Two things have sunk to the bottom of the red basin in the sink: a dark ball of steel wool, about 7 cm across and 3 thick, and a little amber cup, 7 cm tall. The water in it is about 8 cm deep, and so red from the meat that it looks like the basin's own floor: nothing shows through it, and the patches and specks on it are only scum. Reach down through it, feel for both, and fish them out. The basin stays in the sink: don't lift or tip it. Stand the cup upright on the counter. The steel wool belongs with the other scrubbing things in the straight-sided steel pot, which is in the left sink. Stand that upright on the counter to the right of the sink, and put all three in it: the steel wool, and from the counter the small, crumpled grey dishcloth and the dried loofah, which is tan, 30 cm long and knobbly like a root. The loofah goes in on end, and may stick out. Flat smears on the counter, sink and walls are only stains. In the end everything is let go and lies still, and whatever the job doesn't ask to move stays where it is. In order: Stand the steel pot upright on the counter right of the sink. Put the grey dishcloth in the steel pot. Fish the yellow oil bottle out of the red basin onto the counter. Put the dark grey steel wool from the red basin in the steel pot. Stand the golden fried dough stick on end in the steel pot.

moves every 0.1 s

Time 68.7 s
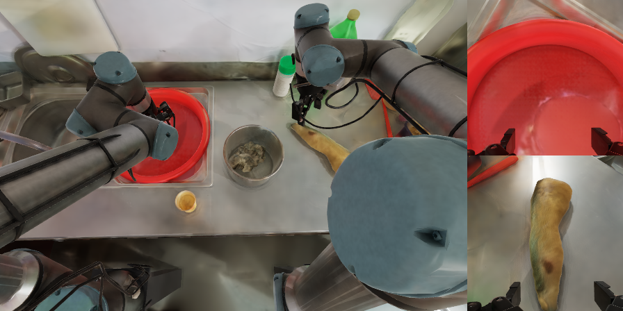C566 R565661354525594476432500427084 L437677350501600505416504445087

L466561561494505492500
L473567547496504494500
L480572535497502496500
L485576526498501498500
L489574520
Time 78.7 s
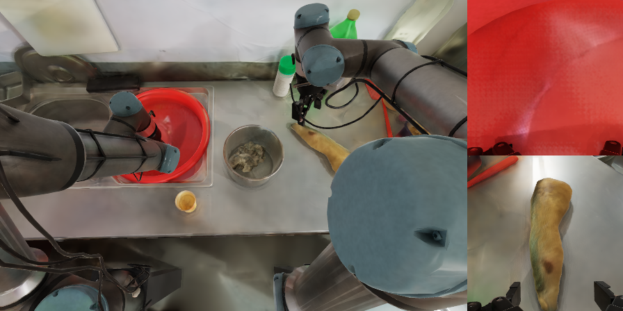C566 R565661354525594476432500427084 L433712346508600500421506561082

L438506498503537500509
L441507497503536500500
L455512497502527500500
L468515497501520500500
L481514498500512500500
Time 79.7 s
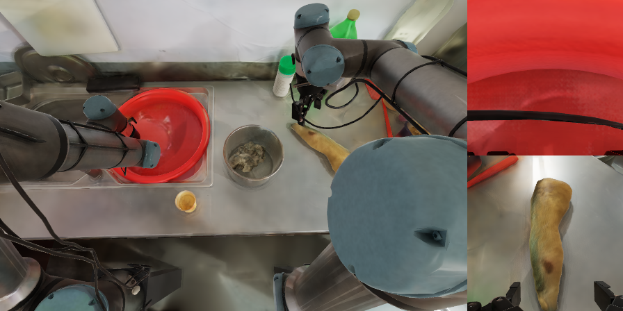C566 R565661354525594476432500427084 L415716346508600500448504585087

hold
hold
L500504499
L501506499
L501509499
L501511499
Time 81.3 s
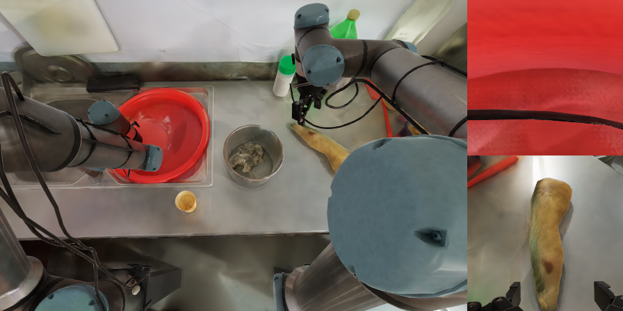C566 R565661354525594476432500427084 L416722345508600500448504585087

L501497499499501501483
L501495500499501501460
L500493501500501501460
L500494502500501501460
L500495502500500500464
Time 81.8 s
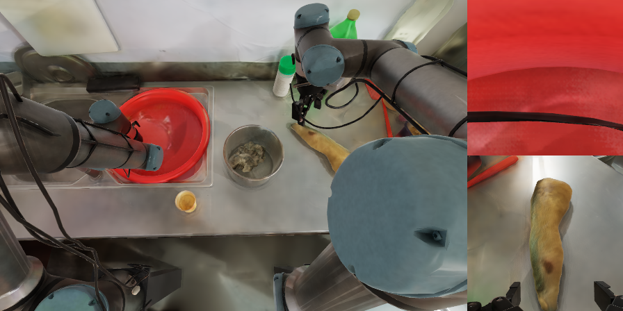C566 R565661354525594476432500427084 L416721345507600499449504586060

L500496501500500500472
L500497502501500500476
L500497502501500500476
L500498501501500500476
hold
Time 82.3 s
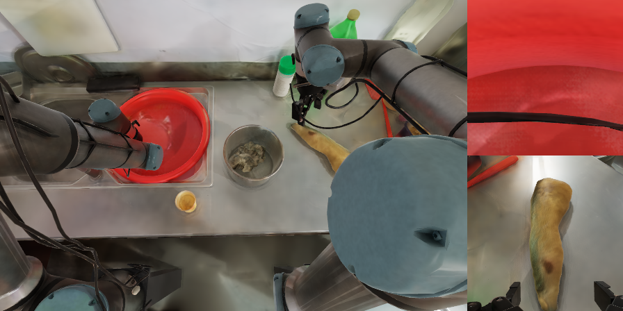C566 R565661354525594476432500427084 L416720345507600500449504586058

hold
L499490500
L498480500
L501464501499500501490
L503450502499500502490
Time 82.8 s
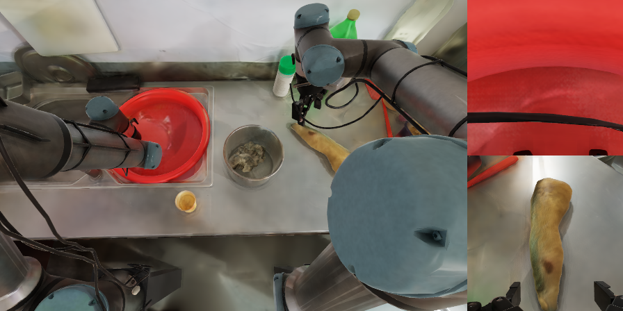C566 R565661354525594476432500427084 L416716345507600500449504586058

L507436504499500504490
L510425506500500505490
L511425506500500505490
L511429506500499505490
L509442505500499504490
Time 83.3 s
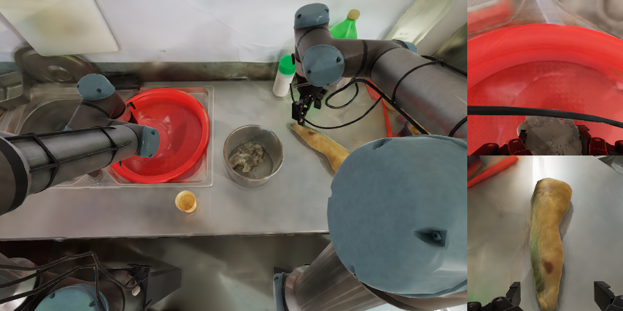C566 R565661354525594476432500427084 L418695347502600500449501586058

L508454504500499503490
L505470503
L503482502
L502490501
L501495501
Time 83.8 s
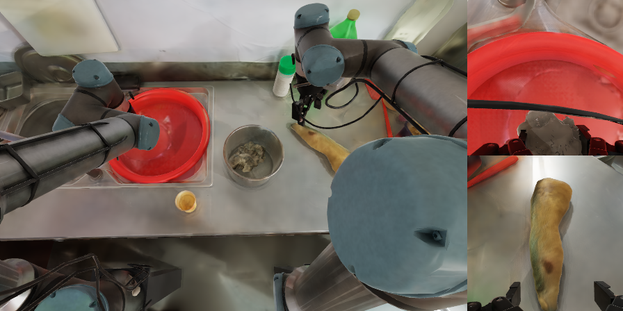C566 R565661354525594476432500427084 L420686348500600500448500585058

L501498500
hold
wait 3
L507494499500504500490
L515487497500508501490
L531473494500516501490
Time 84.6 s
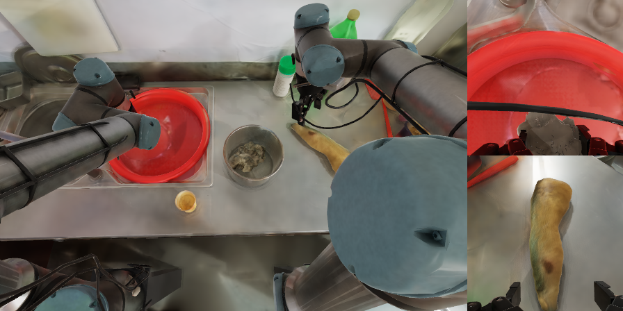C566 R565661354525594476432500427084 L421684348500600500450500587058

L544461492500523501490
L559448489500530501490
L569439487500535501490
L578434485500539502490
L583432483500541502490
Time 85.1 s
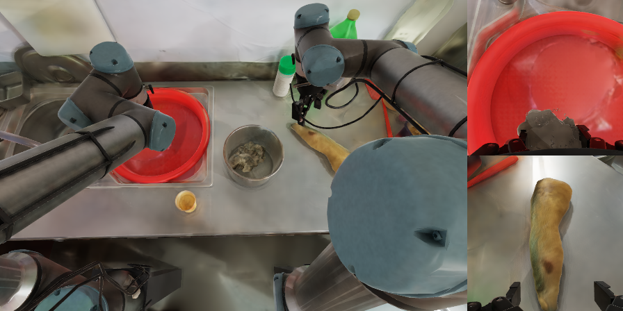C566 R565661354525594476432500427084 L439669345499600500479500598058

L589437482500543502490
L594443481501545502490
L599456480501546502490
L604466479500546502490
L607480478500546502490
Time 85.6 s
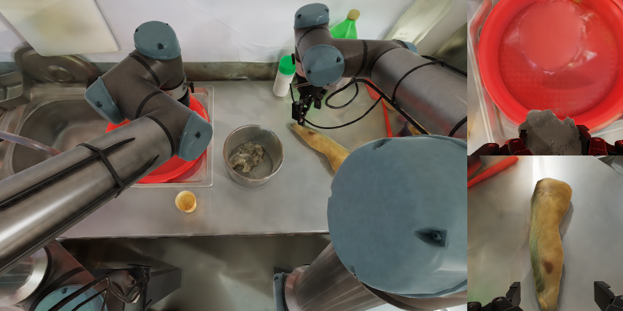C566 R565661354525594476432500427084 L468654339497600501525499597058

L609491478500546502490
L605499478500543501490
L601504479500541501490
L588505482500536501490
L577506484500531501490
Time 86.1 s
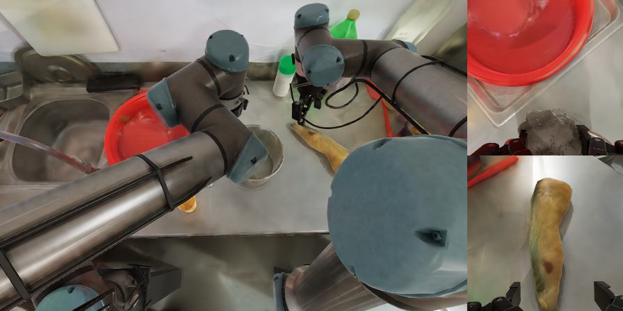C566 R565661354525594476432500427084 L498652333496600503564500577057

L560505488500524501490
L547504491500519501490
L531503494500512501490
L519502496500508500490
L510502498500504500490
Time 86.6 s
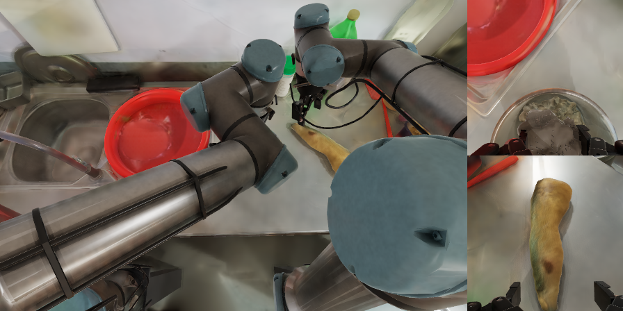C566 R565661354525594476432500427084 L512653331496600504577500564057

L504502499
L502501500
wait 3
L501510500501500501490
L501519500502500502490
L501532500504500503490
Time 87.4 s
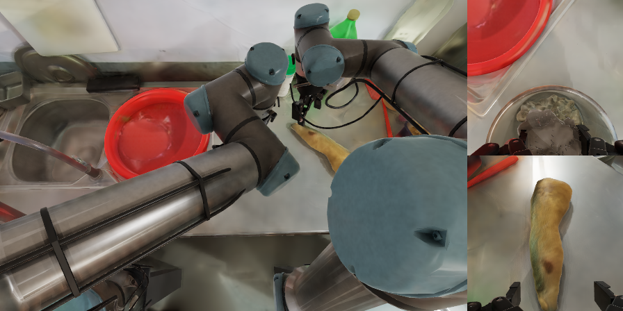C566 R565661354525594476432500427084 L513655331496600505578500563057

L501542500505500505490
L500543500505500504490
L500541499504500504490
L500536499504499503490
L499532499503499502490
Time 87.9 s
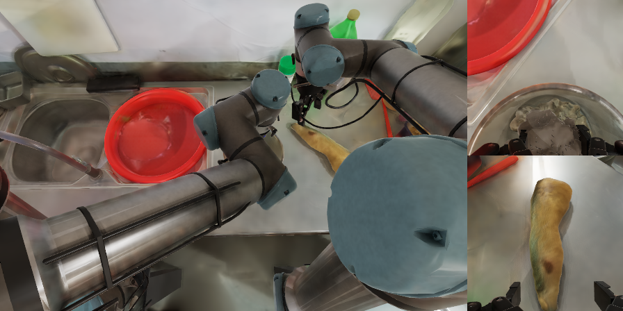C566 R565661354525594476432500427084 L513667331492599509578500563057

L499528500
L499525500
L499518500
L499512500
L499507500
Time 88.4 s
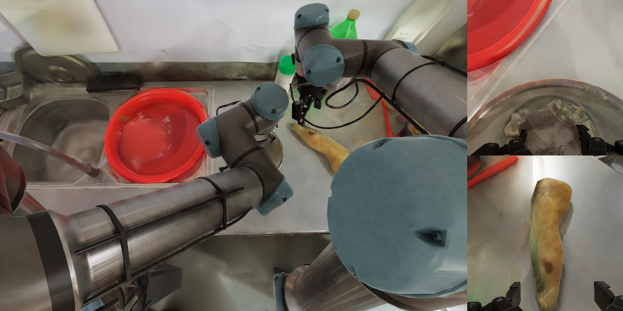C566 R565661354525594476432500427084 L513674331492599511578500563057

L499504500
L499502500
hold
hold
hold
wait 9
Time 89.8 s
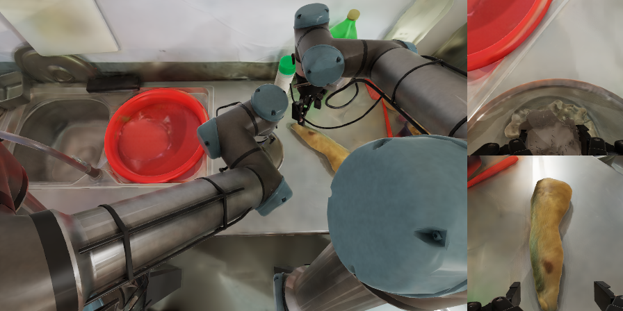C566 R565661354525594476432500427084 L513674331491599511577500563057

R502510501 L500500500500500501517
R505519501 L500500500500500501517
R509534502 L499500500500500501517
R512546501 L499500500500500501517
R514551499 L500489499499500500516
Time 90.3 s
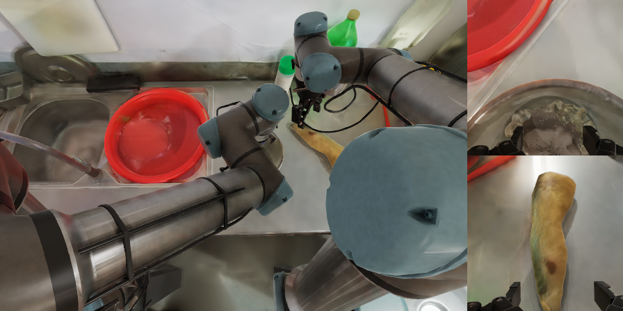C566 R567668354525594477432500427084 L513674331491599511578501563073

R514551496 L500478499498500499500
R514549494 L500456499497500497500
R513547491 L500437500496500495500
R511541491 L491430503495500495514
R509535492 L482429506495500495514
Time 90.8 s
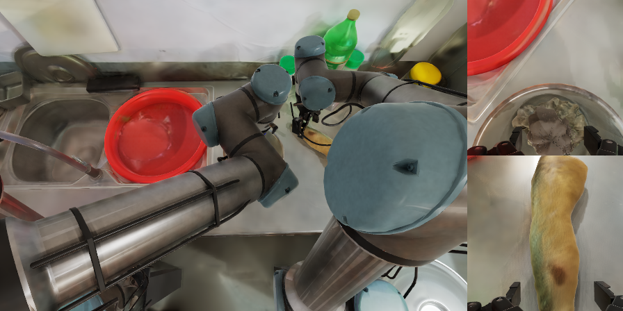C566 R571682353525594477432500427084 L513661331493599507578501563074

R507524494500500500460 L459445513496500496514
R505516496500500500460 L439460519497500497514
R503509498500500500460 L417475524498500498506
R502505498 L402486526
R501502499500500500460 L392491515
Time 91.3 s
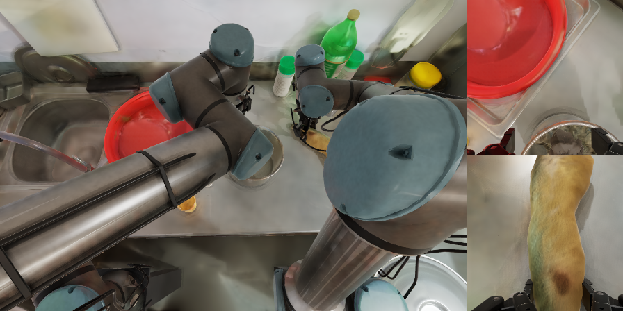C566 R572686352525594477432500427053 L494649336496600504578500563088

R500502499500500500460 L386493503498500499500
R500501499500500500460 L392492482498500498500
R500501499500500500460 L400491466497500497500
R500501499500500500460 L416491456497500497500
L430492452497500497500
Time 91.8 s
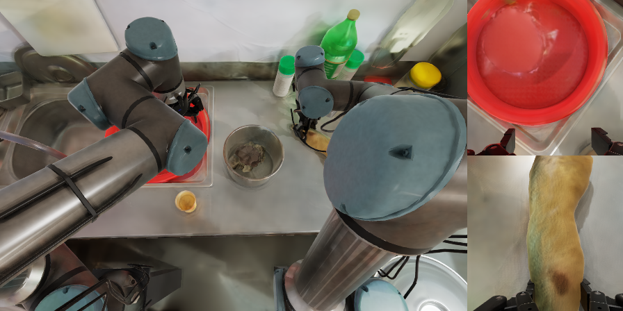C566 R572687351525594477432500427051 L463647332498600502578500563088

L447494458498500498500
L461495465
L475497476
L485499485
L491500491
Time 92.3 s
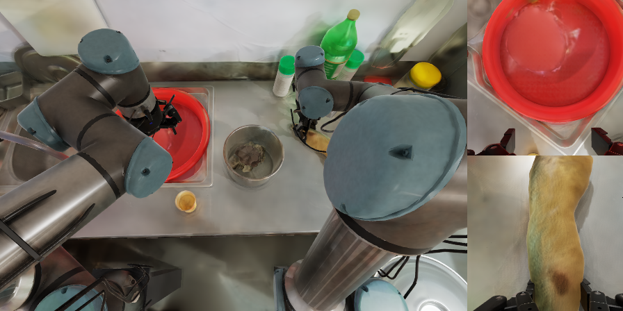C566 R572687351525594477432500427051 L452645322499600501578500563088

L495500495
L497500497
L498500499
L499500499
hold
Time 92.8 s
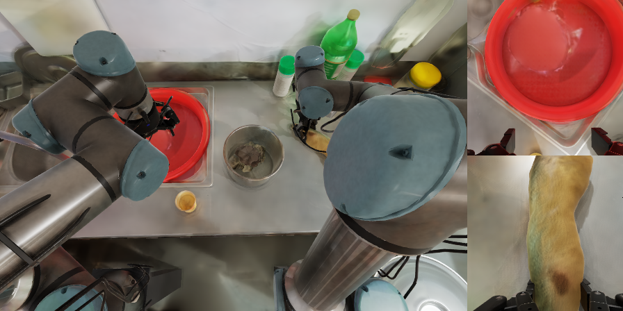C566 R572687351525594477432500427051 L451645321499600501578500563088

hold
R500489500
R500479500
R497460497505500505490
R493442497510500508490
R489423493516500514490
R485410488520500518490
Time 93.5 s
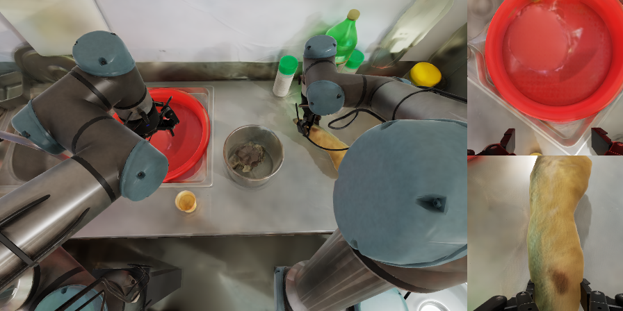C566 R571675350519597483432501427051 L451645321499600501578500563088

R483399486523500521490
R482392485525499522490
R481389484526499523490
R480387484527499523490
R471390482527499523490
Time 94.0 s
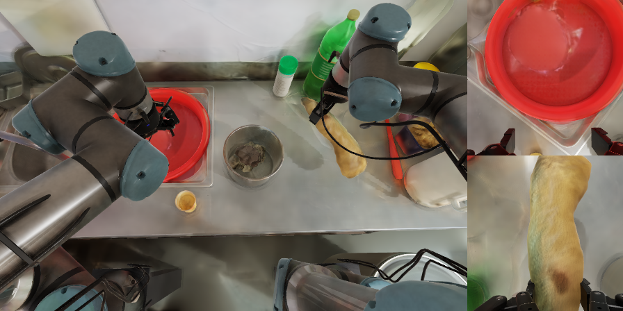C566 R565643346496600508432503427051 L451645321499600501578500563088

R462393481527499524490
R443407479526499523490
R428420478526499523490
R412439477523499521490
R401455478521499519490
